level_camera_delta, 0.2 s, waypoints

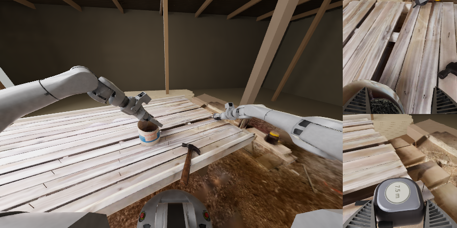R 463 474 802, 1 59 81, 100 0 -1, 79. L -99 344 529, 48 74 47, 63 8 -77, 101. Base. Camera 663, 0 48 88, 100 0 0

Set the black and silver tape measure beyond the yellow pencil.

R501518504500502500490 L488504496494491500501 B500500500
